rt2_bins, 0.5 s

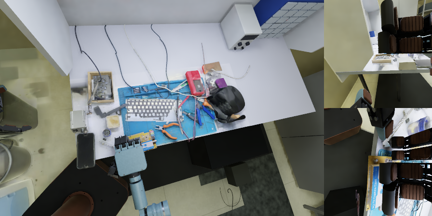R 459 20 14, 7 6 -100, -86 -50 -9, 14, tips -72 -80 101, -70 -101 105, -48 -114 105, -14 -82 62, 5 -92 53. L 354 423 132, 92 1 -38, 1 -100 2, 147, tips -81 47 121, -118 210 87, -92 222 82, -12 82 61, 8 92 53. Camera 474 10 750, 32 -2 -95, 60 -77 22

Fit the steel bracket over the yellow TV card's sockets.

0 128 128 126 128 128 128 242 128 126 126 129 131 125 130 133 125 128 128 128 128 128 128 128 128 128 128 128 128 1 128 128 128 128 128 128 128 128 128 128 128 128 128 128 128
